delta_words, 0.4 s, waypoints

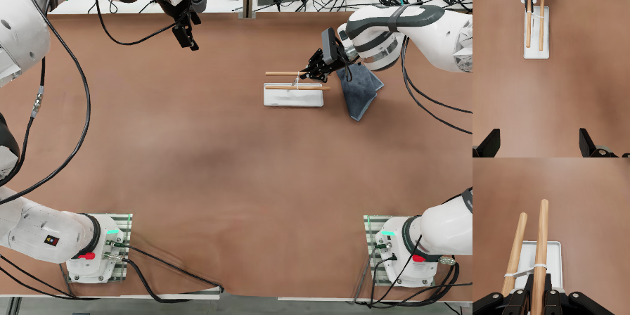R 238 899 628, -71 71 2, 2 -1 100, 16. L -121 646 580, 29 96 -1, -4 0 -100, 88. Camera 1029, -1 95 32, 100 1 0

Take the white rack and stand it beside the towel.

R right 1 down 1 away 1 tipaway 0 close 15 L tipaway 0 open 1
